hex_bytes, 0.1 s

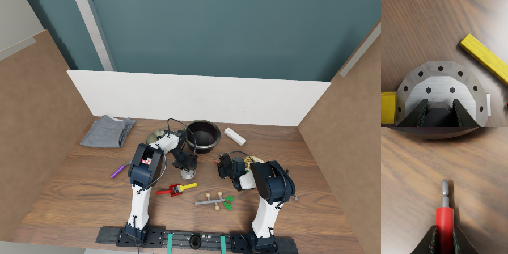R 198 866 467, -41 58 71, 87 1 49, 13. L 7 813 409, 44 86 -27, -54 2 -84, 20. Camera 882, 2 74 67, 100 -2 0

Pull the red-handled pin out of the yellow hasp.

7FE7FF7FC800800800FFF8057FC803800800800E98
